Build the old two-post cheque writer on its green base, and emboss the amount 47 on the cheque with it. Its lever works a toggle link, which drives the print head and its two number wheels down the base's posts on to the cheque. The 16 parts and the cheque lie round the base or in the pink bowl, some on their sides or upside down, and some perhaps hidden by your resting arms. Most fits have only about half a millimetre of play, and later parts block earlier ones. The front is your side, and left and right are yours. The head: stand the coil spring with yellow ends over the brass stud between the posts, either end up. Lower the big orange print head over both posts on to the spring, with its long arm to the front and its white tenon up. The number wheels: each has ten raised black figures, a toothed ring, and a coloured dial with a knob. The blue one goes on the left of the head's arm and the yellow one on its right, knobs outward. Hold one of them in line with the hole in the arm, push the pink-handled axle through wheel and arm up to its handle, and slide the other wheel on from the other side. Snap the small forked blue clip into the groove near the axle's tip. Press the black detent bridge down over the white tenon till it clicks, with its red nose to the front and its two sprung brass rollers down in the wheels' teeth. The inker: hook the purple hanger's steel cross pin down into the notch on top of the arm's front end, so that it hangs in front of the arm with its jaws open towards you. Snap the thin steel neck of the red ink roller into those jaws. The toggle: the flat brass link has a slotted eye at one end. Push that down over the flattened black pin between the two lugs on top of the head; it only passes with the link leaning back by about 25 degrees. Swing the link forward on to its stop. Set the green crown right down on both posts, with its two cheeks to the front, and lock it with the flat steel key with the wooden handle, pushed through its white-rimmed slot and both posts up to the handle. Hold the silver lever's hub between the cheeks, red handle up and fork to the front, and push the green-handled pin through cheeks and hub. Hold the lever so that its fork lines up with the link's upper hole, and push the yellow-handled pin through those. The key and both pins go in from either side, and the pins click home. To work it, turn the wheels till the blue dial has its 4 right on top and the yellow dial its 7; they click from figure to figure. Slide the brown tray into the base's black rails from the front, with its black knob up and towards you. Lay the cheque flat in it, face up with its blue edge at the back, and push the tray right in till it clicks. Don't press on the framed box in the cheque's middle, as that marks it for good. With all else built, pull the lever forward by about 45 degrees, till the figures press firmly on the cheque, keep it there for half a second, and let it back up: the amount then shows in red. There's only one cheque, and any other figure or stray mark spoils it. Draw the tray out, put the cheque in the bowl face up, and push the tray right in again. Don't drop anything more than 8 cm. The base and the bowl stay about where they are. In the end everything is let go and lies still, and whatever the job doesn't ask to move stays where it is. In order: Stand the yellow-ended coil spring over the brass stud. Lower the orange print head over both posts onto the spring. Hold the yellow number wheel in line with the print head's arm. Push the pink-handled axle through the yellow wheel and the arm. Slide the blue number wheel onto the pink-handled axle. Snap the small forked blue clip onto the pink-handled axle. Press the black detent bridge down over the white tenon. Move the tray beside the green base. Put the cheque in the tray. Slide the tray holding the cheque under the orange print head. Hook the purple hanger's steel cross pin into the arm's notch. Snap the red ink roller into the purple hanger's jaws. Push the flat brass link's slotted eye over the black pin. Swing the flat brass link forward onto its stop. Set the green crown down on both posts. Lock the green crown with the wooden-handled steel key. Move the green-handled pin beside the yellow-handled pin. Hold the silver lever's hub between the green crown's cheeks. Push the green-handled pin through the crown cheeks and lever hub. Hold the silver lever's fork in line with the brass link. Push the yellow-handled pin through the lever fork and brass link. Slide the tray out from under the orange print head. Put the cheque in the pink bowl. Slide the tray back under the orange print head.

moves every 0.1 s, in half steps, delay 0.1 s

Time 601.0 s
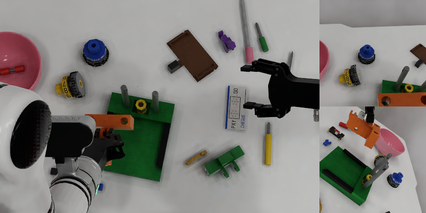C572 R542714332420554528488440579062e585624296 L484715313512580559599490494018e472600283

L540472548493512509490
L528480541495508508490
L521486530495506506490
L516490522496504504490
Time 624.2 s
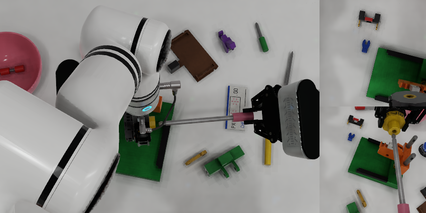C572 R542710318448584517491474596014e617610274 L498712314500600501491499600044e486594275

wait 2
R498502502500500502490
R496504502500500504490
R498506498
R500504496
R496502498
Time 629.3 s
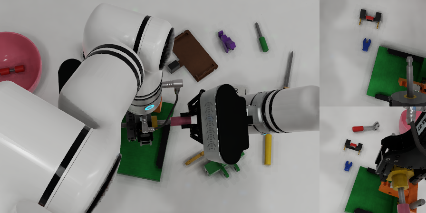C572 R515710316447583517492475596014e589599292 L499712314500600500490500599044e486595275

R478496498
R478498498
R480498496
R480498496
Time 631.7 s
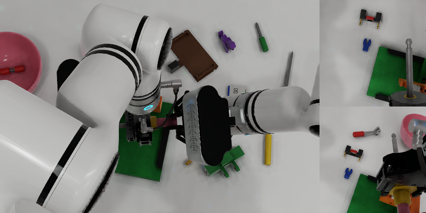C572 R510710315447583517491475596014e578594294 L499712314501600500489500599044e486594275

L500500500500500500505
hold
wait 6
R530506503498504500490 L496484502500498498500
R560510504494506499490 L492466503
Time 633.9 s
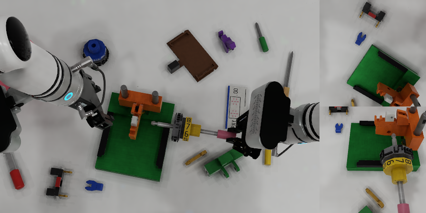C572 R537737315452587511517497598014e581612297 L482705321526596513456500590051e454582278

R462524496 L477498508503470472500
R488510495 L475498508500468474500
L475500510500470474500
L477500508499472472500
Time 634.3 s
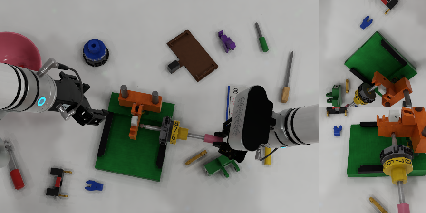C572 R532741315451587511519498598014e579617298 L479705322541589522440508580051e435586277

L473500507497472472500
L473500506497474472500
L475500508497474470500
L475502508495474469500
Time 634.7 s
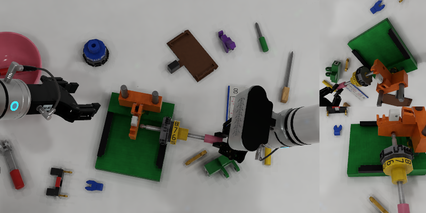C572 R532741315451587510519499598014e579617298 L475704324554579529430523568051e418594273

L469502507495474469500
L465502509495476469500
L453502514493478469500
L453502514493482471500
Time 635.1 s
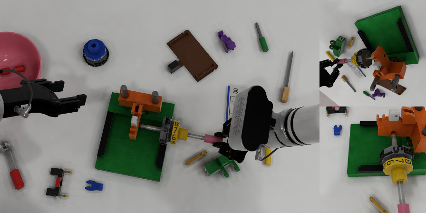C572 R532741315451587510519499598014e579617298 L469704326565567537427541554051e407604267

L469502509496488482500
L477502506497492486500
L477498508497494486500
L473502506497494490500
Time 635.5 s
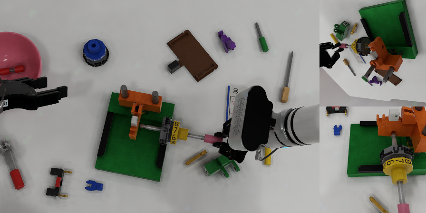C572 R532741315451587510519499598014e579617298 L462704329570558541429553547051e404611265

L482502502497496492500
L486502503499496494500
L486502503498498496500
L488500503499498494500
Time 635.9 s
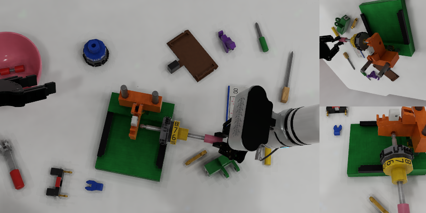C572 R532741315451587510519499598014e579617298 L458704330572555542430557543051e403615264

L488502503499498494500
L488502501499498494500
L494500499
hold
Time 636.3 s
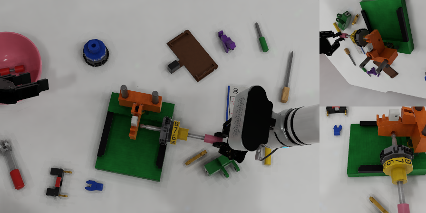C572 R532741315451587510519499598014e579617298 L455704331573553543432560542051e403618264

hold
hold
R500498500498500498490
R498496498496502496490
R492496499
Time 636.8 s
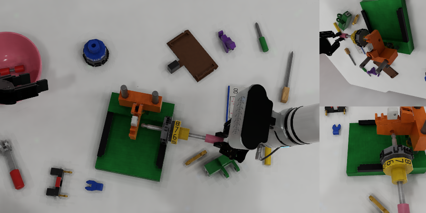C572 R532741315452587510520500598014e578617298 L455704331573553543432560542051e403618264

R492498499
R494500499
R494500501
R492500501
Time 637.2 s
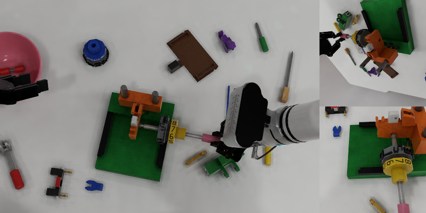C572 R531741315453588510520500598014e576616299 L455704331573553543432560542051e403618264

R490500501
R490500501
R492500501
R496500502
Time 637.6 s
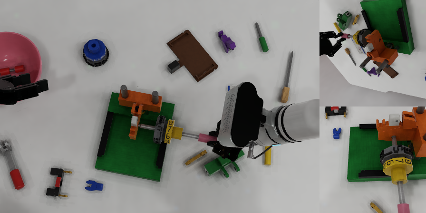C572 R529741315453588509520500598014e575616299 L455704331573553543432560542051e403618264

hold
hold
hold
R494500501
R488500503
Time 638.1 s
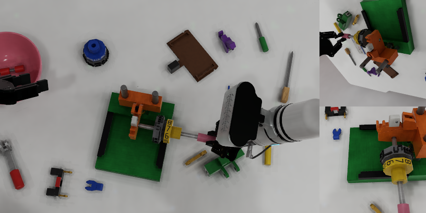C572 R529741315453588509520500598014e574616299 L455704331573553543432560542051e403618264

R486500503
R486500503
R486500503
R490500501
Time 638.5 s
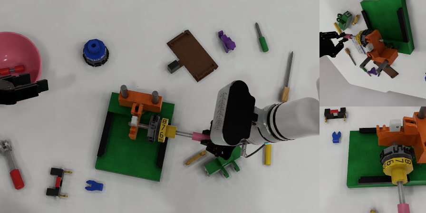C572 R526741316453588509520500598014e572616299 L455704331573553543432560542051e403618264

R490500501
R486500503
R488500503
R488500503
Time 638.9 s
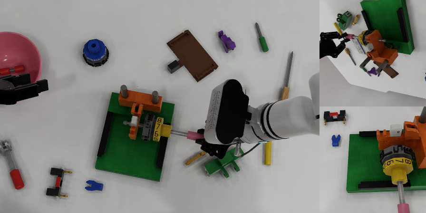C572 R524741316453588509520500598014e571616299 L455704331573553543432560542051e403618264

R488500503
R488500501
R488500501
R486500503
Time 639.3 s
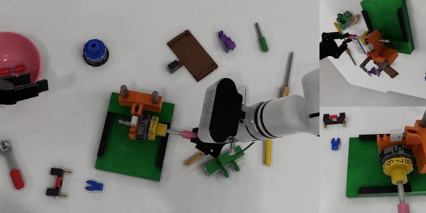C572 R522741317453588510520500598014e569616299 L455704331573553543432560542051e403618264

R488500503
R490500503
R488500503
R490500503
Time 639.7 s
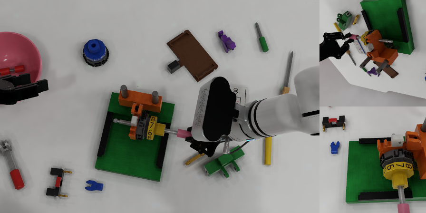C572 R519741317453588509520500598014e567617299 L455704331573553543432560542051e403618264

R490500501
R488500503
R488500503
R488500503
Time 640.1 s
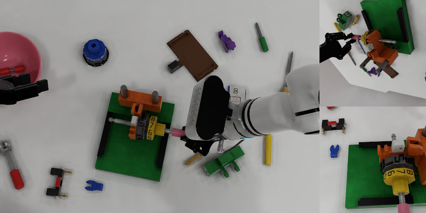C572 R517741318453588509520500598014e565617299 L455704331573553543432560542051e403618264

R488500503
R490500501
R490500501
R488500503
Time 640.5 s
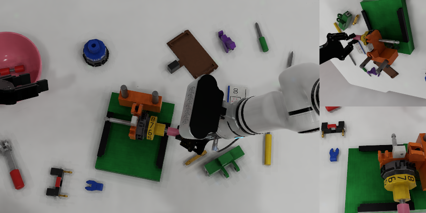C572 R515741318453588509520500598014e563617299 L455704331573553543432560542051e403618264

R488500503
R496500502
hold
R500500500
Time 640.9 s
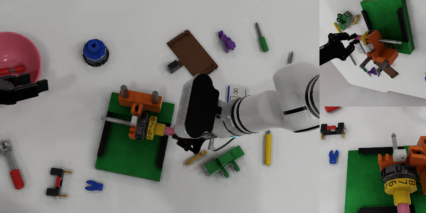C572 R513741318453588509520500598014e561617299 L455704331573553543432560542051e403618264

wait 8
L516508526507490509478
L533516549514480517478
L525510536509484513486
L514520525509484515500
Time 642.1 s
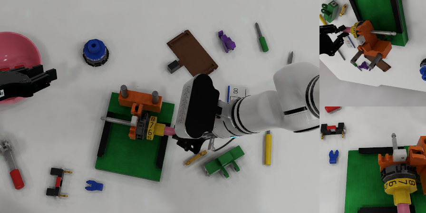C572 R513741318453588509520500598014e561617299 L460706336566554551425553541030e402618262

L511538533516478524500
L521544528514474521500
L518550522512472519500
L516556518508470519500
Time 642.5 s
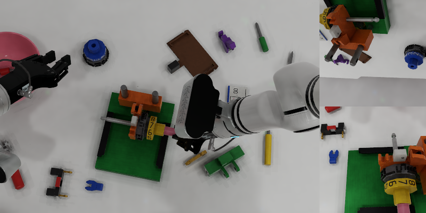C572 R513741318453588509520500598014e562617299 L464711345549555568413532536029e401633253

L516560518508470519500
L526560525512472521500
L532556525512478521500
L527538515507486511500
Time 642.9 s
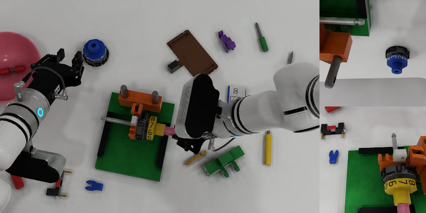C572 R513741318453588509520500598014e562617299 L467722351525554580403514520029e419668238

L517530510505490507500
L507532513505492509500
L513534509501494506500
L511526509502494504500
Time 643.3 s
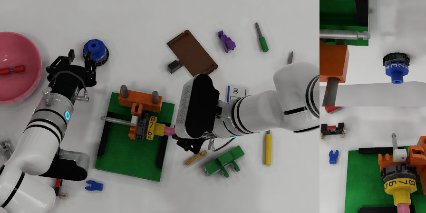C572 R513741318453588509520500598014e562617299 L469729353515552584401506514029e435677235

L509520507502496504500
L510516505502496502500e511500509
L506514505e503498510
L503510506503500508500
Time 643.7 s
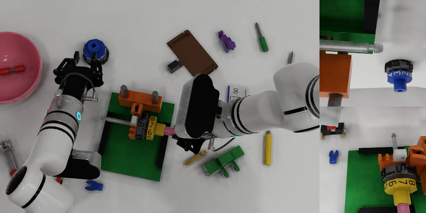C572 R513741318453588509520500598014e562617299 L471733355511552585401505510029e441678235

L503512506502498504500
L510514505502498502500e509500509
L502508502e499498510
hold
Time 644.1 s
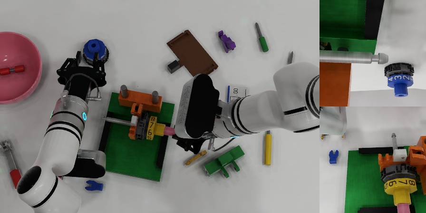C572 R513741318453588509520500598014e562617299 L472735356508550586400503508029e444679236

hold
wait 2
L501522512
L502538522
L508538521
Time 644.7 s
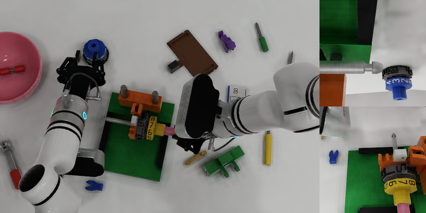C572 R513741318453588509520500598014e562617299 L471738357507550586400501508029e445678238

L509518515
L505514515
L506512517
L506512517
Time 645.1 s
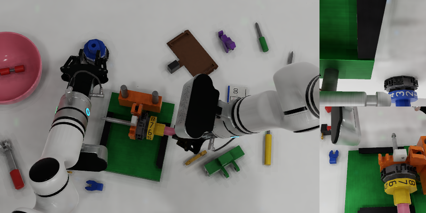C572 R513741318453588509520500598014e562617299 L471743360508550586400502508029e447677244

L505508515
L505508513
L505506509
L505504509
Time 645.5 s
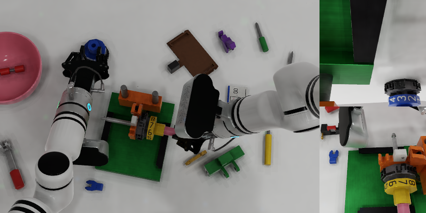C572 R513741318453588509520500598014e562617299 L471745363507550586400501508029e448675248

L505506511e494488526
L505506511e493486529
L497500510502504504472
L498498504500502502472
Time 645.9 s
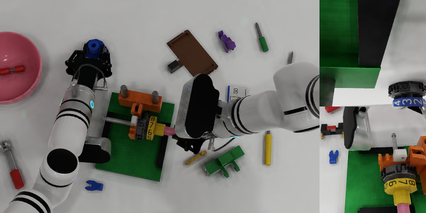C572 R513741318453588509520500598014e562617299 L473746365508550586400502509025e448674252

L500500500500500502480
L502500500500498498480
L500502500500500500480
hold
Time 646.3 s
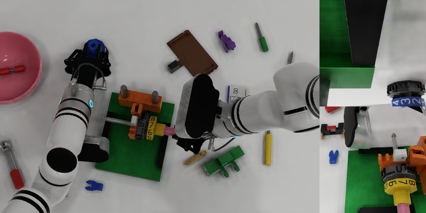C572 R513741318453588509520500598014e562617299 L472746365508550586400501509021e447673253

hold
hold
hold
L500474500
L500450498
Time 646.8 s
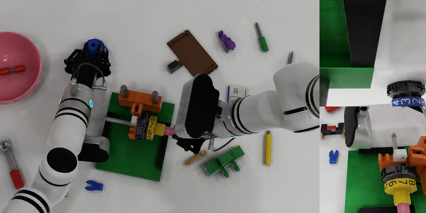C572 R513741318453588509520500598014e562617299 L473745365508550586401499510021e445673252

L490434475496500484490
L482432452492506477490e367466483
L470456439488510475490e365450483
L468478435486516475490
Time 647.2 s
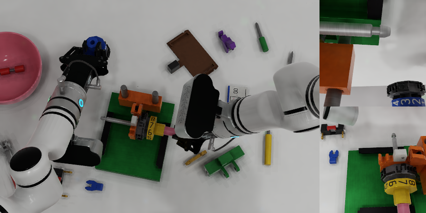C572 R513741318453588509520500598014e562617299 L473732359518552584402510515022e429670249

L474492459491510485490
L480496460492512483490
L489496443489518473490
L481498462475484449490
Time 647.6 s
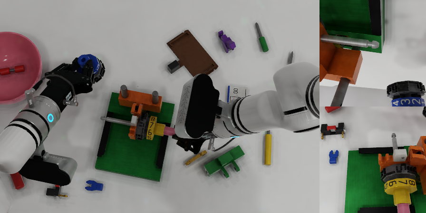C572 R513741318453588509520500598014e562617299 L470730348535554577407527524022e414662246

L487500491463450428490
L504496498460442418490
L502500496458442418490
L502498500457442420490
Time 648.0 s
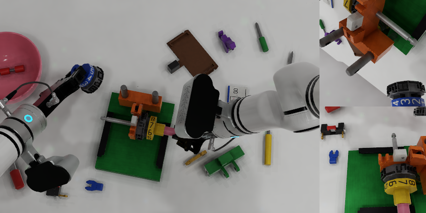C572 R513741318453588509520500598014e562617299 L468730345539554575433572483022e410659243

L502498500459442420490
L495502471469474441490
L489506443481508462490
L471516449488516479490
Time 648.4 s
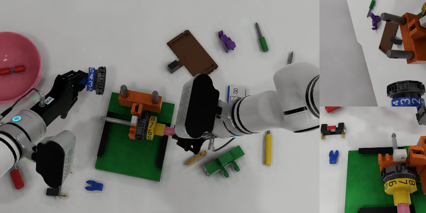C572 R513741318453588509520500598014e562617299 L469731340546553571483584448022e408657244

L477516468493512485490
L491518473495510487490
L496516478497510490490
L505516484499508494490
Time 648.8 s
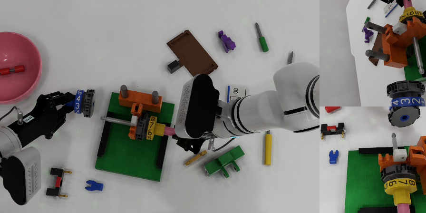C572 R513741318453588509520500598014e562617299 L464735332558552563488582444022e405649251

L511514489498504496490
L513512491
L509510493498502496490
L509512493
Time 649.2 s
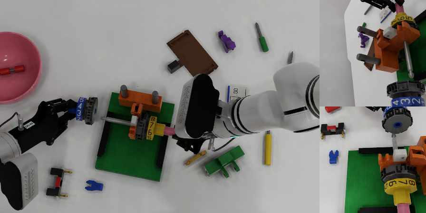C572 R513741318453588509520500598014e562617299 L465738330561551561488582443022e407650252

L509512493
L511510493498502496490
L505508494
L504502498
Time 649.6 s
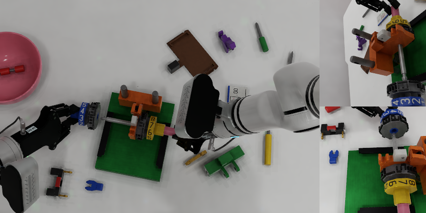C572 R513741318453588509520500598014e562617299 L466741329562551560489581442022e408652252

L506498501
L504498500
L504498500
L504498500
L504498500
L504498500
L504498500
hold
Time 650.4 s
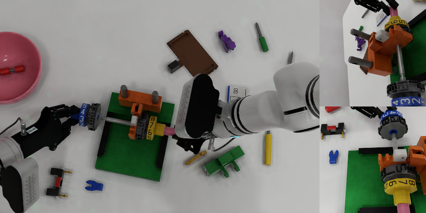C572 R513741318453588509520500598014e562617299 L466741328562551559489581442022e409653253

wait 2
L500498500500502500490
L500498500498502498490
L502500498
L506500499
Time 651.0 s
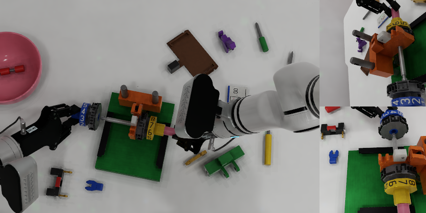C572 R513741318453588509520500598014e562617299 L467741328563550559490581442022e409653253

L508500497
L506502499
L506502499
R498498500 L510500497
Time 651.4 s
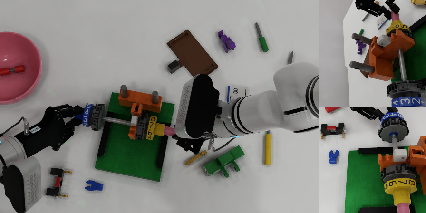C572 R513741318453588509520500598014e562617299 L468741328564550558489581442022e409653253

L515500495
R498498500 L508500499
R496498500 L508500499
R496498502 L510500497
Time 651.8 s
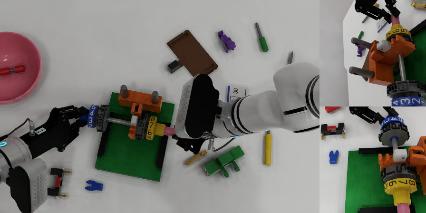C572 R513741318453588510520500598014e561617299 L471741328564550558489581442022e409653253

R496498500 L515498495500502498490
R496498500 L508498497
R496498502 L510500497
R496498502 L514498497
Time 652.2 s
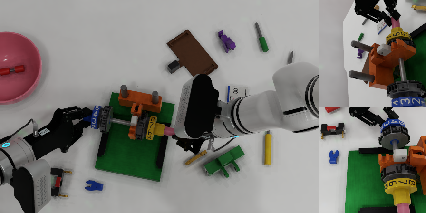C572 R513741318453588509520500598014e561617299 L472741327564550558489581442022e409653253

R496498500 L514498497
R496498500 L515500495
R496500500 L516500496
R496498502 L512500497
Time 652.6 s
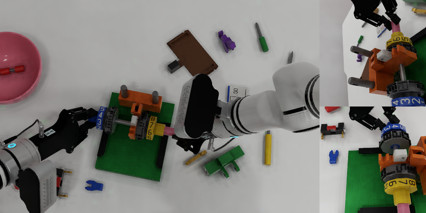C572 R513741318453588510520500598014e561617299 L475741327564550558489581442022e410654252

R496498500 L512498497
R496498500 L514498497
R496500500 L512500497
R496498502 L512500497
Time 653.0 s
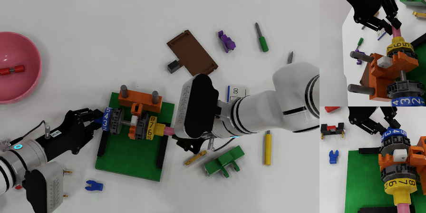C572 R513741318453588510520500598014e561617299 L478741326565550558489581442022e410654252

R496498500 L512500497
R496498500 L512500497
R496500500 L512500497
R496498500 L513500495
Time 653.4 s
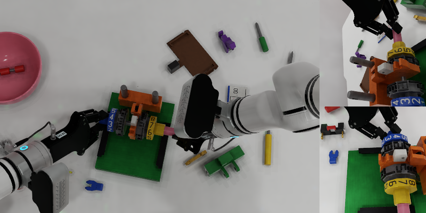C572 R513741318453588510520500598014e561617299 L480741326565550558489581442022e410655252

R496498500 L510500497
R496498500 L512500497
R496498502 L514500497
R496498500 L512500497
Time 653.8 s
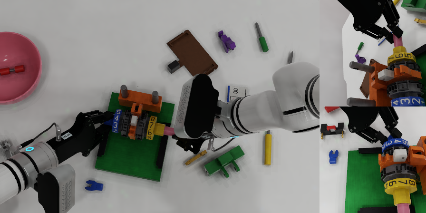C572 R513741318453588510520500598014e561617299 L483741325565550558489581442022e410656251

R496498500 L506498497
R494498499 L504498496
R494498499 L504498498
R494498499 L504498498
